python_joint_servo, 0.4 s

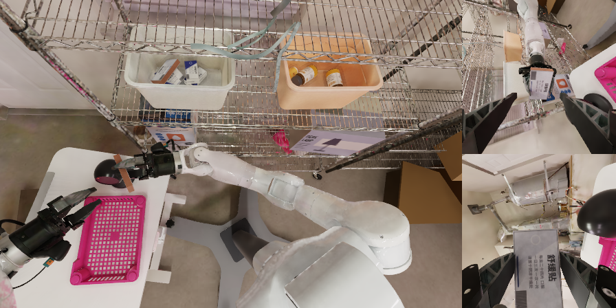R joints -56 -93 46 -62 119 34 9, 483 264 237, 30 92 24, -6 27 -96, 62. L joints 136 36 -83 -66 53 -56 85, 440 349 276, 28 -88 -39, -12 37 -92, 83. Camera 225 91 876, 21 -22 -95, -52 -85 8
right.servo_j([-0.970, -1.630, 0.802, -1.082, 2.075, 0.587, 0.154])
right.gripper.move(0.062)
left.servo_j([2.378, 0.627, -1.448, -1.154, 0.928, -0.972, 1.483])
left.gripper.move(0.083)

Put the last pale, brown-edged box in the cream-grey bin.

right.servo_j([-1.032, -1.484, 0.792, -1.564, 1.990, 0.247, -0.219])
right.gripper.move(0.022)
left.servo_j([2.312, 0.550, -1.461, -1.084, 1.094, -1.037, 1.562])
left.gripper.move(0.084)
